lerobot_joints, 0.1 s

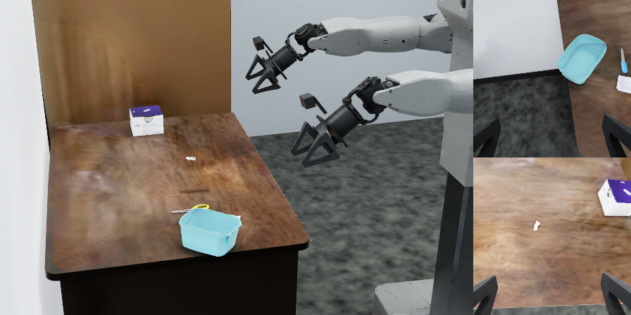R joints 6 -8 -1 97 0 -39 1, 592 -288 227, 78 -7 -62, 1 -99 12, 89. L joints -6 9 0 -97 0 40 0, 598 290 240, 79 8 -61, -1 -99 -15, 89. Torso joints -65. Base. Camera 999 1714 883, -16 -90 -40, -98 18 0
{"right_j1.pos": 6.2, "right_j2.pos": -7.7, "right_j3.pos": -0.8, "right_j4.pos": 96.5, "right_j5.pos": 0.2, "right_j6.pos": -39.2, "right_j7.pos": 1.0, "right_grip.pos": 99, "left_j1.pos": -5.8, "left_j2.pos": 8.7, "left_j3.pos": 0.0, "left_j4.pos": -97.4, "left_j5.pos": 0.2, "left_j6.pos": 39.7, "left_j7.pos": -0.3, "left_grip.pos": 99, "t1.pos": -65.0, "forward.pos": 0.0, "left.pos": 0.0, "turn_left.pos": 0.0}

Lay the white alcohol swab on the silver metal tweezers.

{"right_j1.pos": 6.3, "right_j2.pos": -7.7, "right_j3.pos": -0.8, "right_j4.pos": 96.5, "right_j5.pos": 0.2, "right_j6.pos": -39.2, "right_j7.pos": 1.0, "right_grip.pos": 99, "left_j1.pos": -5.8, "left_j2.pos": 8.7, "left_j3.pos": 0.0, "left_j4.pos": -97.4, "left_j5.pos": 0.2, "left_j6.pos": 39.7, "left_j7.pos": -0.3, "left_grip.pos": 99, "t1.pos": -65.0, "forward.pos": 8.9, "left.pos": 3.8, "turn_left.pos": 0.0}
